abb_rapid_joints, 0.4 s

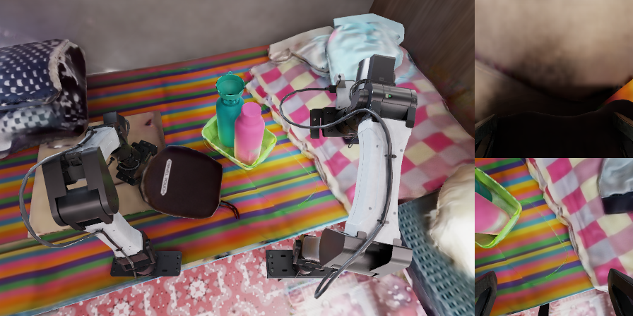R joints -12 78 99 -84 -6 -11, 278 -271 320, 47 1 -88, 1 -100 0, 98. L joints 15 97 59 -47 12 -48, 302 276 53, 13 -17 -98, 87 -44 20, 98. Camera -118 -21 847, 50 -2 -86, 0 -100 2
T_ROB_R: MoveAbsJ [-11.8,77.7,99.4,-84.2,-5.8,-11.4], vmax, fine, tool0;
T_ROB_R: g_MoveTo 98.2;
T_ROB_L: MoveAbsJ [15.2,96.9,59.4,-47.5,11.9,-48.0], vmax, fine, tool0;
T_ROB_L: g_MoveTo 98.2;

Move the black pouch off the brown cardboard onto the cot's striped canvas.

T_ROB_L: MoveAbsJ [12.2,92.0,53.7,-45.8,11.4,-52.0], vmax, fine, tool0;
